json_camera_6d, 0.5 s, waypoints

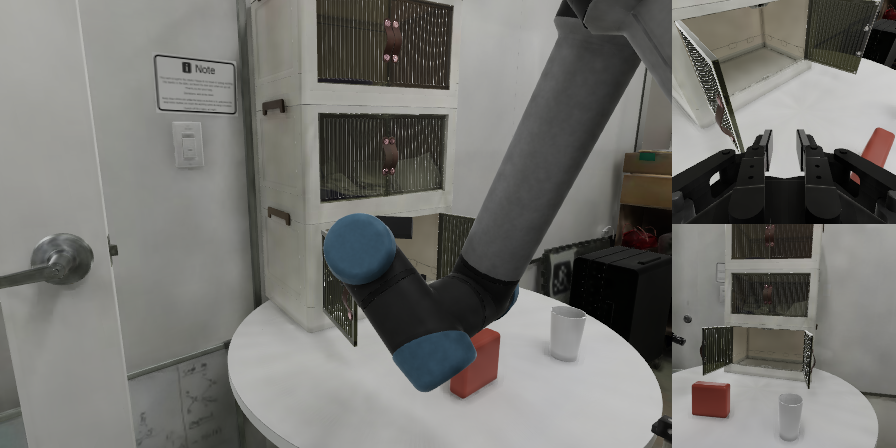R 89 108 704, 23 29 93, 97 4 -25, 23. Camera 471, -1 -98 -21
{"arm": {"position": [0.089, 0.108, 0.704], "rotation": [0.109, -0.955, 0.275, 0.967, 0.038, -0.250], "gripper": 0.023}}

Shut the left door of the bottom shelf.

{"arm": {"position": [0.001, 0.090, 0.758], "rotation": [-0.132, -0.965, 0.228, 0.964, -0.071, 0.255], "gripper": 0.000}}
